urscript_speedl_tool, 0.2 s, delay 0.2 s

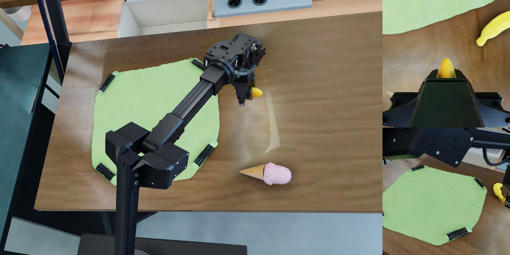R -24 663 391, 2 100 2, 24 -2 97, 21. Camera 715, -19 89 42, 98 21 0

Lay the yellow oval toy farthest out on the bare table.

speedl(in_tool([-0.003, -0.003, 0.048, 0.02, 0.01, 0.03]), a=5)
rq_move(255)
